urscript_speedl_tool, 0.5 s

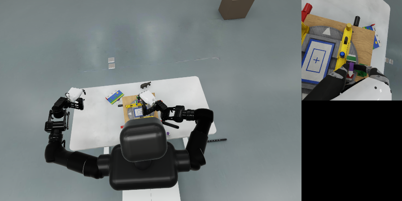R -102 984 551, -62 77 15, -35 -43 83, 7, tips -3 148 194, -4 161 211, -20 118 166, -41 123 160, -62 131 156. L -498 977 581, 23 93 29, 12 -32 94, 32, tips 13 118 202, 14 169 216, 27 115 170, 49 119 164, 70 124 158. Camera 1151, -1 87 49, 100 1 0

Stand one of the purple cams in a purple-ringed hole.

speedl(in_tool([-0.007, -0.002, 0.013, 0.00, 0.00, 0.00]), a=5) # right
rq_move(255) # right
set_thumb([0.000, 0.000, 0.000]) # right
set_index([0.000, 0.000, 0.000]) # right
set_middle([0.000, 0.000, 0.000]) # right
set_ring([0.000, 0.000, 0.000]) # right
set_little([0.000, 0.000, 0.000]) # right
speedl(in_tool([0.000, 0.000, 0.000, 0.00, 0.00, 0.00]), a=5) # left
rq_move(175) # left
set_thumb([0.000, 0.000, 0.000]) # left
set_index([0.000, 0.000, 0.000]) # left
set_middle([0.000, 0.000, 0.000]) # left
set_ring([0.000, 0.000, 0.000]) # left
set_little([0.000, 0.000, 0.000]) # left
